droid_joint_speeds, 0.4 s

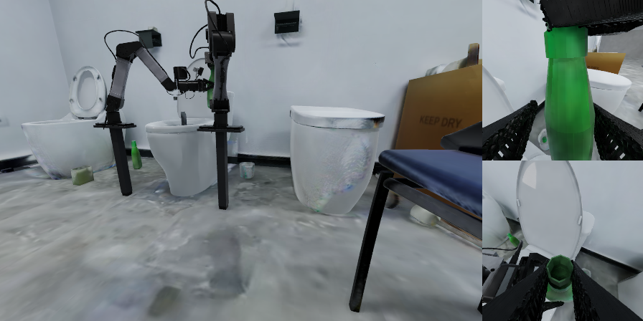R joints 26 52 61 -35 -1 0, 275 -172 727, 80 40 -45, 45 -89 0, 31. L joints -59 109 57 54 2 0, 272 -166 633, 47 -88 3, -88 -47 0, 74. Camera -867 -641 527, 93 25 -28, 26 -97 0

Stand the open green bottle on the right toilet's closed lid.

[-0.03, 0.00, 0.01, -0.02, 0.00, -0.01, 1.00, 0.00, -0.02, -0.01, -0.02, 0.01, 0.01, 0.20]
